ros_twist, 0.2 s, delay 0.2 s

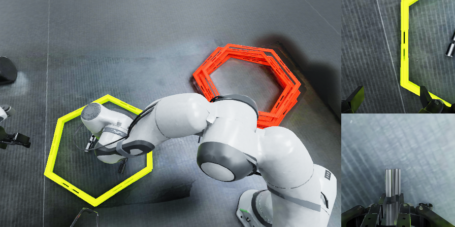R 484 197 34, 0 2 -100, -55 -84 -2, 24. L 545 532 206, 0 0 -100, -30 -95 0, 88. Camera 122 43 925, 43 -16 -89, -35 -94 0

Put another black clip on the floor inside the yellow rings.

right_twist: {linear: {x: 0.000, y: -0.002, z: 0.000}, angular: {x: 0.00, y: 0.00, z: 0.00}}
right_gripper: {position: 0.000}
left_twist: {linear: {x: 0.000, y: 0.000, z: 0.000}, angular: {x: 0.00, y: 0.00, z: 0.00}}
left_gripper: {position: 0.088}
